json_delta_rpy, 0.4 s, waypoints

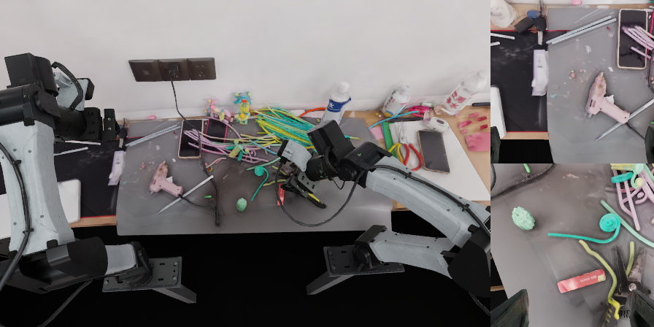R 205 -112 157, 26 53 -81, 88 -47 -3, 71. L 274 357 323, 49 1 -87, 1 -100 0, 98. Camera -146 24 861, 49 -2 -87, -6 -100 -1

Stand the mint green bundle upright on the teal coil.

{"right": {"position": {"x": -16.9, "y": 51.1, "z": -35.0}, "rotation": {"roll": 1.8, "pitch": -1.0, "yaw": 14.5}, "grip": 0.71}}
